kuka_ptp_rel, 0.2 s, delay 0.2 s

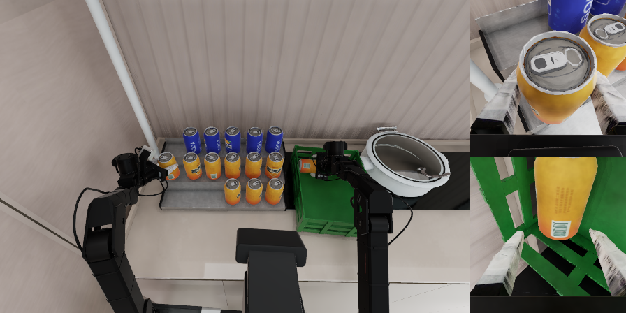R joints 4 132 -117 26 5 95, 580 -273 99, 66 15 -74, -75 3 -66, 75. L joints 15 104 -62 -24 -40 13, 478 344 203, 84 -42 -34, -45 -90 1, 66. Camera -46 46 843, 66 4 -75, 6 -100 -1

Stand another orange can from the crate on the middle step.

R: PTP_REL {A1 0.01, A2 0.10, A3 -0.67, A4 0.49, A5 0.03, A6 0.00}
R: GRIP(75.4)
L: PTP_REL {A1 -0.03, A2 0.06, A3 0.03, A4 -0.05, A5 -0.04, A6 0.39}
L: GRIP(24.8)
